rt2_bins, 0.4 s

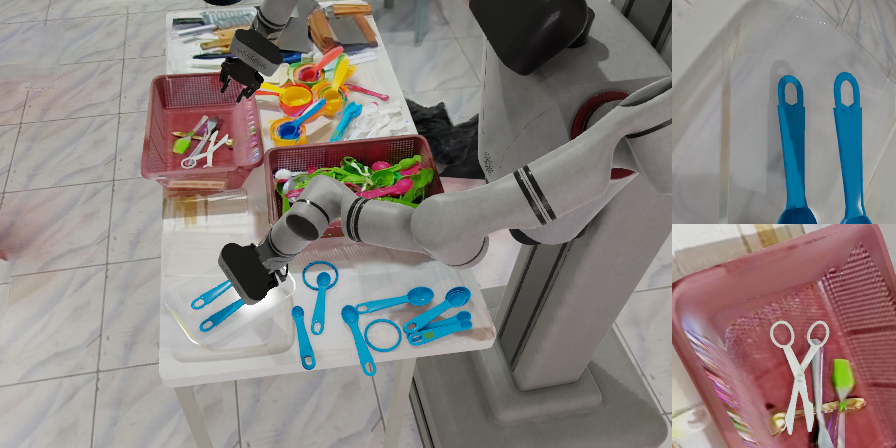R 462 -425 158, 43 -18 -88, 79 -40 47, 31. L 471 -15 44, 31 -36 -88, 41 -78 47, 3. Camera 446 683 963, -12 -65 -75, -98 18 1

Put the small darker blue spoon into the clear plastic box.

0 128 128 128 128 128 128 134 132 128 123 129 129 129 193
